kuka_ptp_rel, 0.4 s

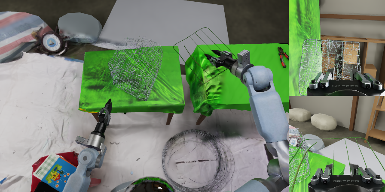R joints -2 34 -11 79 54 -41 -25, 723 -305 316, 76 43 -50, 51 -86 4, 42. L joints 80 -61 -24 -123 -118 -7 -11, 506 188 196, 97 -24 -10, 12 4 99, 36. Camera 64 11 1231, 42 1 -91, 0 -100 0

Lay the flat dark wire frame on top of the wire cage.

R: PTP_REL {A1 11.34, A2 7.67, A3 -10.80, A4 -5.31, A5 -2.60, A6 1.51, A7 -8.89}
R: GRIP(0.0)
L: GRIP(36.1)
